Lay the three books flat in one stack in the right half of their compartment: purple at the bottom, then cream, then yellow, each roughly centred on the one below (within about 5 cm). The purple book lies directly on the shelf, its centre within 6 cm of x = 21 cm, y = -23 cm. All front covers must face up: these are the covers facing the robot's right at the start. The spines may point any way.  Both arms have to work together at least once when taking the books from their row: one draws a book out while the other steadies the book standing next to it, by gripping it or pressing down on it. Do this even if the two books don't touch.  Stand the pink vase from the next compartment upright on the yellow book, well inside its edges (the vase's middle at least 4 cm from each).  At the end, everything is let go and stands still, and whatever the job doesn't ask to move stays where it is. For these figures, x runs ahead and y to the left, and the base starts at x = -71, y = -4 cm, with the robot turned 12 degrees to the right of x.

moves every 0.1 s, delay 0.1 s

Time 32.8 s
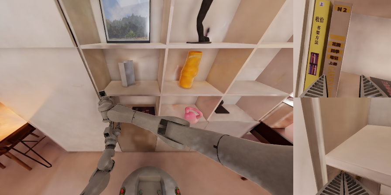C536 R410605397454535582587500549000e526577288 L431649376487505599598482513060e420600227 E500536

L486488497502500511500e492495496
L491493498501500507500e495497498
L494497499e498498498
L496499500
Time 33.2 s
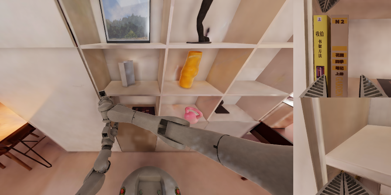C536 R410605397454535582587500549000e526577288 L426644375488500599599499512060e417598226 E500536

L497500500
L497501500
L497500500
L497500500
L497500500
L497500500
L497500500
L499501500
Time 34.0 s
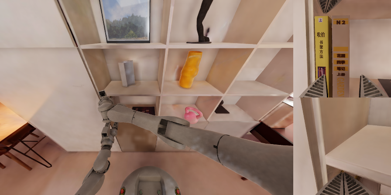C536 R410605397454535582587500549000e525577288 L425644375487500599599500513060e417598225 E500536

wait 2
R499503501 L499500507
R498506502 L499500512
R496506502 L498499516
R495505501 L498499516
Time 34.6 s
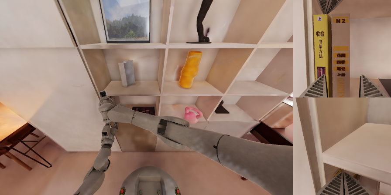C536 R411606398455535582588501548000e525577288 L425644377487501599599500513060e417598227 E500536

R496504500 L498499517
R497506499 L499499517
R499507498 L500500514
R499506497e504501502 L501500514
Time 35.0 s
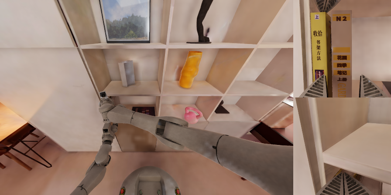C536 R410607399455534582588501548000e524576287 L424644383487500599599501513060e417599231 E500536

R499506497 L501500514
R499506498 L501499511
R500506498 L501500510
R500506497 L501501510
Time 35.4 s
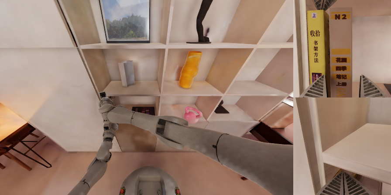C536 R410607399455533583588500548000e524576288 L423644388487500599599501513060e418600235 E500536

R500506497 L501500511
R499506497 L502500510
R499506497 L502500509
R499506497 L502501509
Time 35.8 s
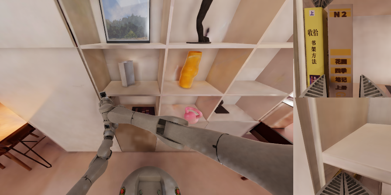C536 R410607399455533583588500548000e524576288 L423644391487500599599501513060e418600238 E500536

R499506497 L502501508
R499506497e504500504 L503500506
R499506497e505500504 L503500505
R500506498 L502500505
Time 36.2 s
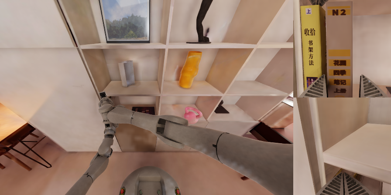C536 R410607399455533583588500548000e524576289 L423644393487500599599501513060e419600240 E500536

R501506498 L502501506
R500506498 L502501506
R500506497 L503500505
R500506497 L503500505
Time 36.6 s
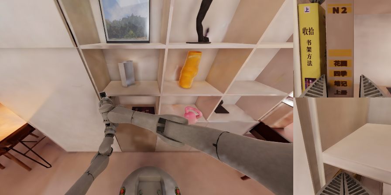C536 R410607399454533582588500548000e525576289 L423644395487500599599501513060e419601242 E500536

R500506497 L503501504
R500506497 L502500504
R500506497 L502500503500500499460
R500506497 L502501502500500499460
